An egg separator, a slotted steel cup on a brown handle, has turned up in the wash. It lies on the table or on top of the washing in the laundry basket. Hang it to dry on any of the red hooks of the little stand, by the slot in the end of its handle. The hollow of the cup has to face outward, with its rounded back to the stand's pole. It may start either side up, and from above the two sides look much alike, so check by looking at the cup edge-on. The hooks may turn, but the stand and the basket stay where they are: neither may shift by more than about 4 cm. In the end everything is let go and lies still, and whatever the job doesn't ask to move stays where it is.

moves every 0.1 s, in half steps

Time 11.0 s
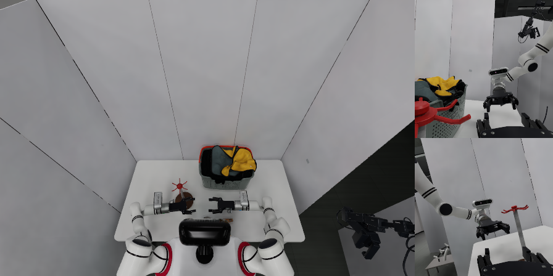C550 R493771346400502501501521598064e572736304 L474768345599504513514496401063e415741294

R505510494492498485481 L491496495
R512522489487498469481 L480492490
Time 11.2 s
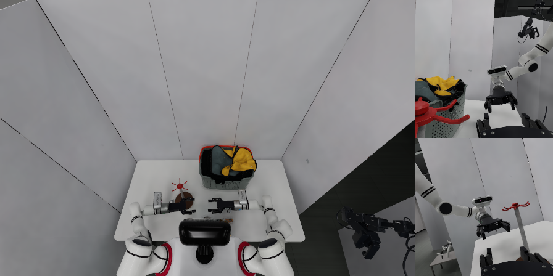C550 R493772345400509499501525597052e575736301 L473767344599504513513496401063e415741294

R524530489488500462489 L470488486
R524532489487502461500 L465486485
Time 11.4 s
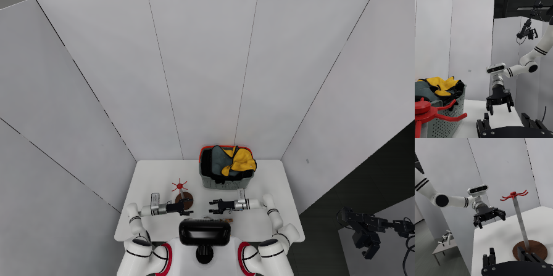C550 R495775343403522498505531595046e581735297 L470766343599504513513496401063e413741293

R522530490488502462500 L467486483
R524532489487502464500 L467486483
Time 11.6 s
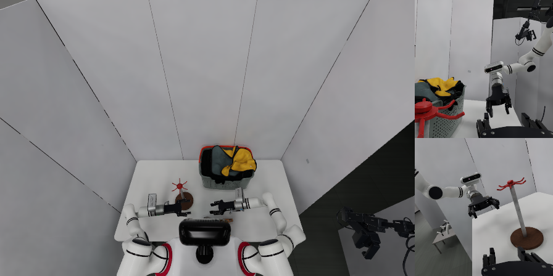C550 R497778342406535497510535593046e586732295 L466765341599504513513496401063e411741291

R522530490488502462500 L464484483e468494479
R522528490488502462500 L464484483e465492479
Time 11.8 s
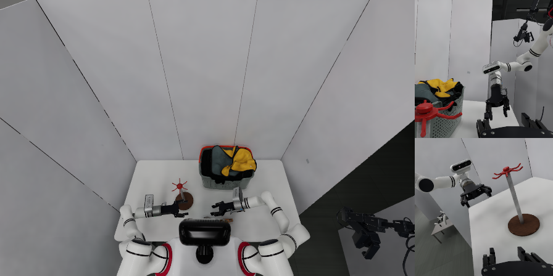C550 R499781340412547495516539591046e589729296 L463763339599504513513496401063e409740290

R521526492491502462500 L478494491
R519526491491504462500 L493498496
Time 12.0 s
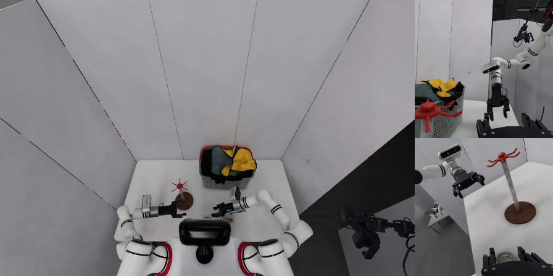C550 R500783339419559494523541588046e592726298 L461763339599504514514496401063e407740289

R519524491493504464500
R521524492493504464500
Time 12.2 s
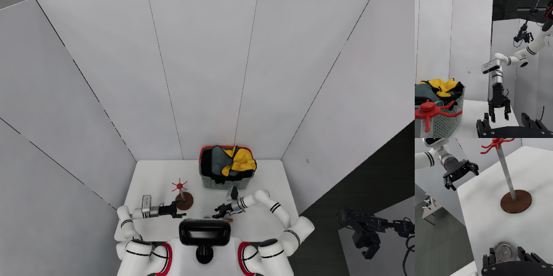C550 R502786337428569493531541586046e593722301 L461763339599504513514496401063e407740289

R513514498466530475500
R504502504444558487500 Le485496492
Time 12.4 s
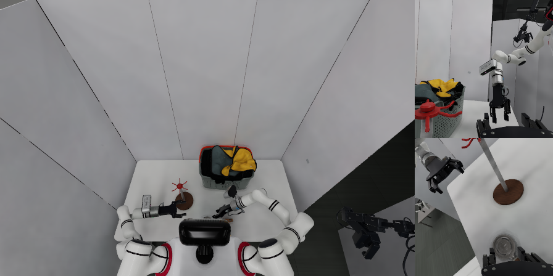C550 R503787337432573492547552571046e593720304 L461762338599504513513496401063e406740288

R503500503437568492500 Le484494491
R501500501439568493500
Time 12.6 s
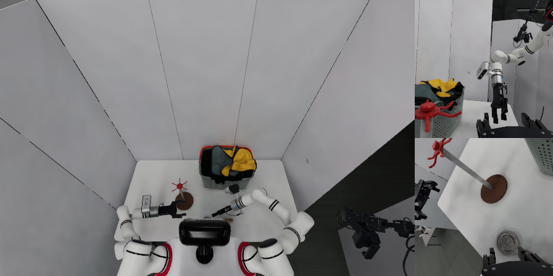C550 R503787338432573493564564542046e593719304 L461762338599504513514496401063e405739288

R501500501439568493500
R500500500436568493500
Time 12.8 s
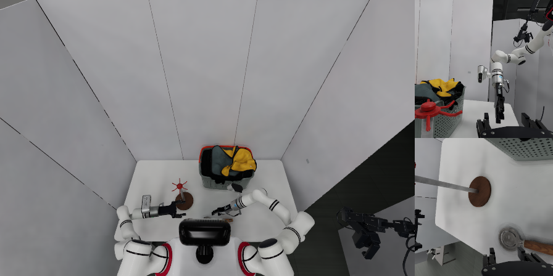C550 R503787338432573493573568506046e594719304 L461763338599504513514496401063e405739288

R500500500436566493500
R500500503437568495500
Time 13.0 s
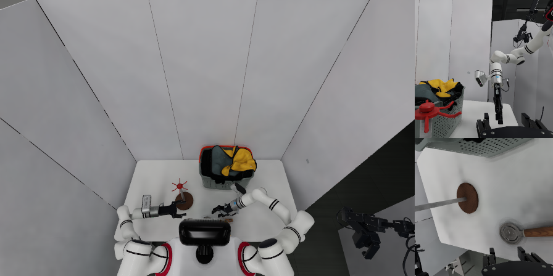C550 R503787338432573493571563470046e594718305 L461762338599504513513496401063e405739288

R500498503439568493500
R501500499436568493500
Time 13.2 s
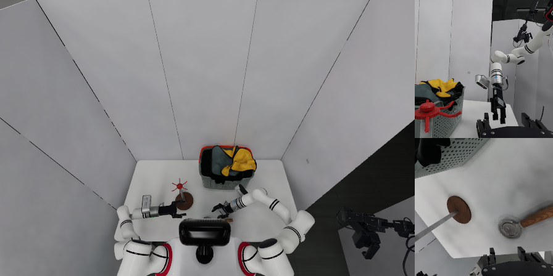C550 R503787338432573493560550438046e594718305 L461762338599504513513496401063e405739287

R500500500436568493500 Le487494494
R501500501437568492500 Le487494494
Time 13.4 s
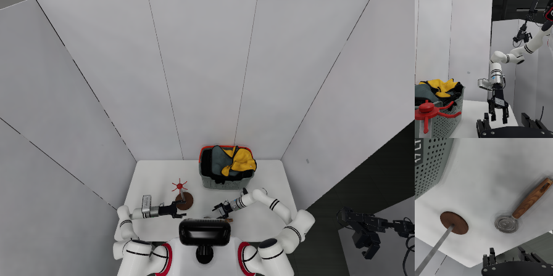C550 R503787338432573493541529414046e594717305 L461762338599504513513496401063e404739287

R508510497464540481500
R514520491487512469500
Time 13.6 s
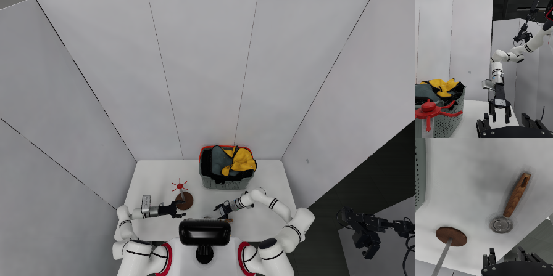C550 R504789337438578491532515406046e594715307 L461763339599504514514496401063e403739287

R507510498499502480500
R508508500501502482500
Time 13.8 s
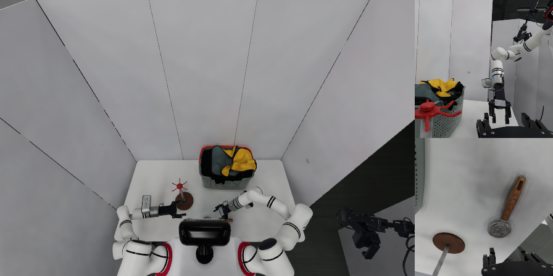C550 R505790336443582492532512406046e593712311 L461762338599504513513496401063e403739287

R514516494496506475500
R510512495497502476500
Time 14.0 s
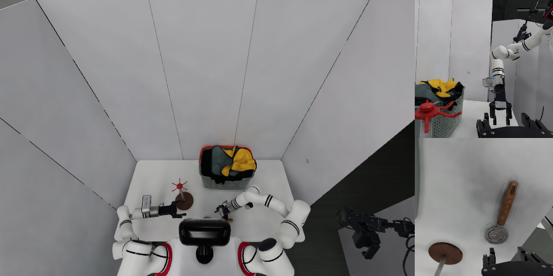C550 R506792336451587492530508405046e591710314 L461762338599504513513496401063e403739287

R507506498498500487500
R501506496498500490500
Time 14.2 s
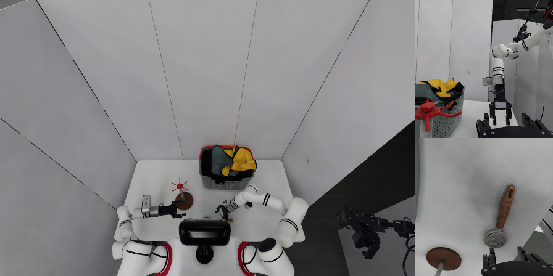C550 R507792336455589491530506405046e590709316 L461762338599504513513496401063e403738287

R505510494496502486500 Le488494495
R504510493498500485500 Le488494495
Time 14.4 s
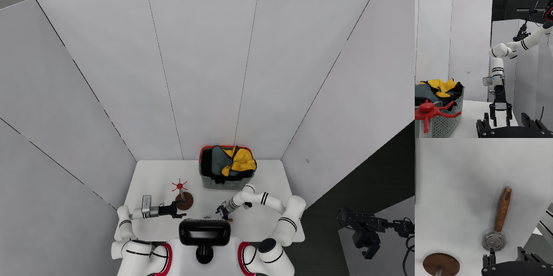C550 R508793335460591490529503404046e588709318 L461762338599504513513496401063e402738286

R505510494499502483500
R504508493499502486500
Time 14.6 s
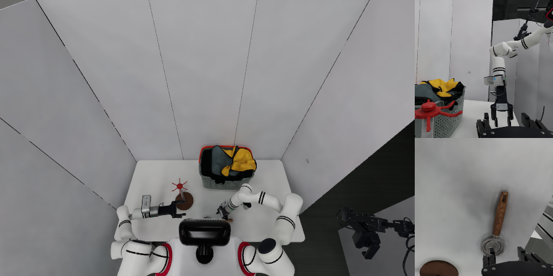C550 R508794335465593491527500404046e586708320 L461763339599504514514496401063e402738286

R500502497
hold
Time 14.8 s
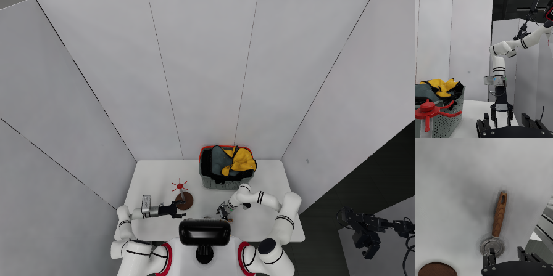C550 R508794334466594491527500404046e585708321 L461762338599504513513496401063e402738286

hold
hold
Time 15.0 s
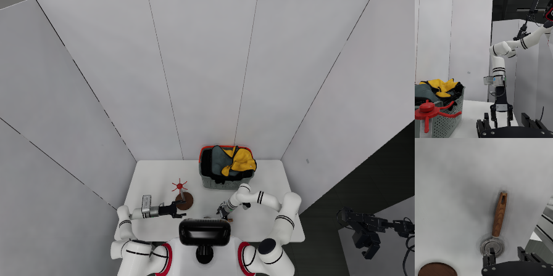C550 R508794334467594491527500404046e585708321 L461762338599504513513496401063e402738286

hold
R513524501500506500500
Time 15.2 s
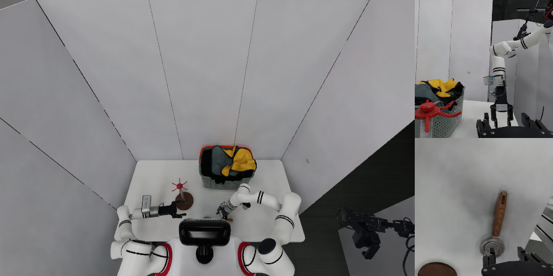C550 R509795335466594491527500404046e585708321 L461762338599504513513496401063e402738286

R526548504500514500500
R536564503500518497500
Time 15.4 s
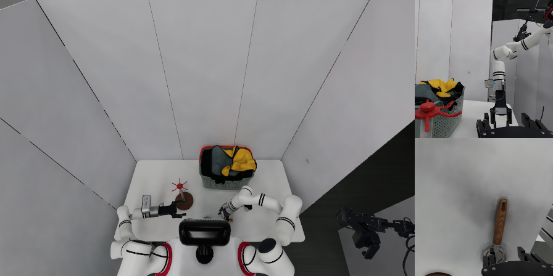C550 R512801335467594493521500402046e586711318 L461762338599504513514496401063e402738286

R529558504500516497500
R523548502499514499500
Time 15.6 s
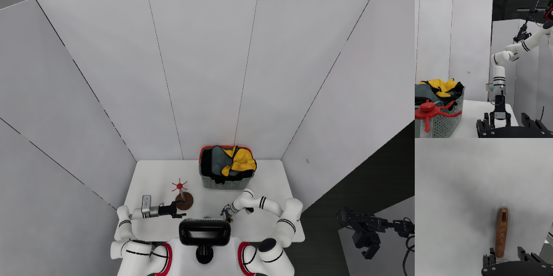C550 R515807336467594495516500401046e587713316 L461762338599504513514496401063e402738286

R511526499500508500500
R504524498500504500495
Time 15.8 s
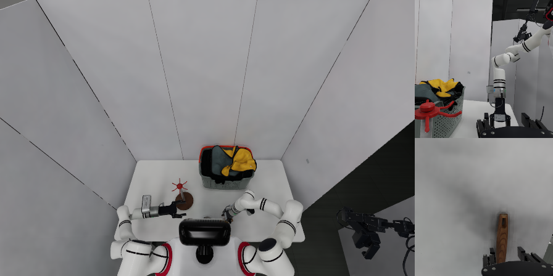C550 R516809336468594496514500401045e588715314 L461762338599504513514496401063e402738286

R497528500500504500495
R500528497
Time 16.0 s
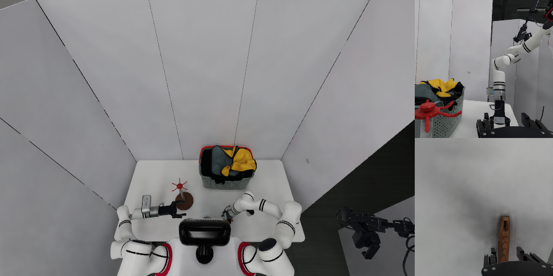C550 R516812336468595496512500401042e587717314 L461762338599504513514496401063e402738286

R497522497
R497518497
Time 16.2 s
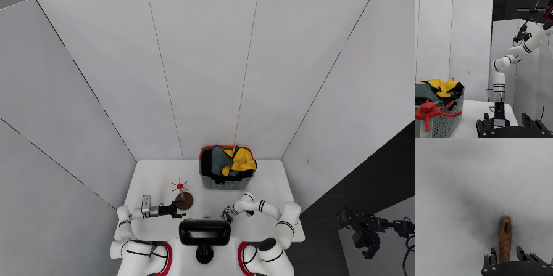C550 R516814336468595496512500401042e586718313 L461762338599504513514496401063e402738286

R494514497
R494514497
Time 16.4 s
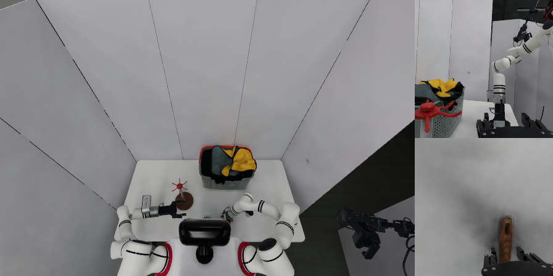C550 R515815336468595496512500401042e585719313 L461762338599504513514496401063e402738286

R494514497
R494516497
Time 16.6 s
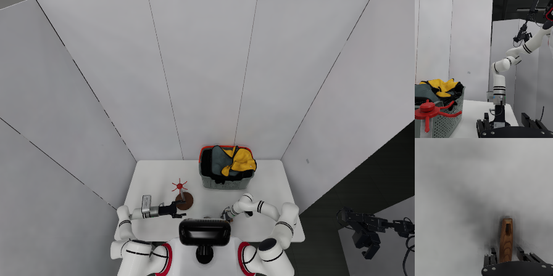C550 R515817336468595496512500401042e585720313 L461762338599504513514496401063e402738286

R496510499
R499504499499502501460
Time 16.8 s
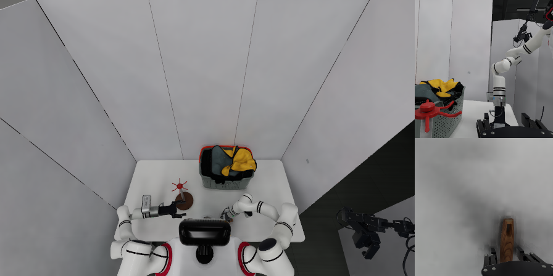C550 R515818336468595496512500401034e584720313 L461762338599504513514496401063e402738286

R500502500500502500460
R499500499501500501474
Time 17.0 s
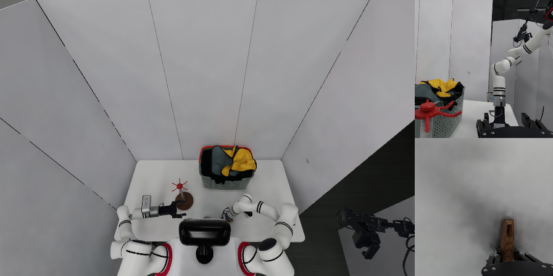C550 R515818336468595496512500401024e584720313 L461762338599504513514496401063e402738286

R499500499501500501478
R501500499500500500478
